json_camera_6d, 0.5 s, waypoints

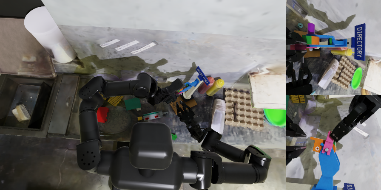R 233 55 1073, -43 -84 34, 90 -39 17, 19. L 200 -4 1004, 62 -6 78, 45 84 -30, 12. Camera 1284, 1 -34 -94
{"right": {"position": [0.233, 0.055, 1.073], "rotation": [0.006, -0.377, -0.926, 0.905, -0.392, 0.166], "gripper": 0.019}, "left": {"position": [0.200, -0.004, 1.004], "rotation": [0.642, -0.538, -0.546, 0.451, 0.841, -0.298], "gripper": 0.012}}

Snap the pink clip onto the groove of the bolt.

{"right": {"position": [0.232, 0.054, 1.073], "rotation": [0.004, -0.379, -0.925, 0.905, -0.392, 0.165], "gripper": 0.020}, "left": {"position": [0.209, -0.014, 0.998], "rotation": [0.761, -0.535, -0.368, 0.454, 0.843, -0.288], "gripper": 0.000}}
